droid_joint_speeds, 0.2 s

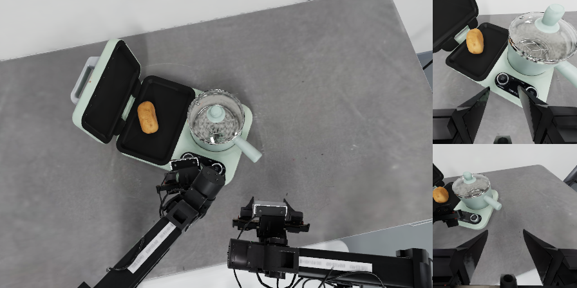R joints 71 77 66 -74 48 86, 205 -133 192, 72 -21 -66, -28 -96 0, 72. L joints -50 98 71 -30 -29 -38, 341 41 123, 67 -3 -74, -5 -100 -1, 55. Camera 123 12 1120, 26 -5 -96, -20 -98 0

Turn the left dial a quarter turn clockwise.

[0.00, 0.00, 0.00, 0.00, 0.00, 0.00, 0.17, 0.14, 0.22, -0.06, 0.35, 0.06, 0.13, 0.44]
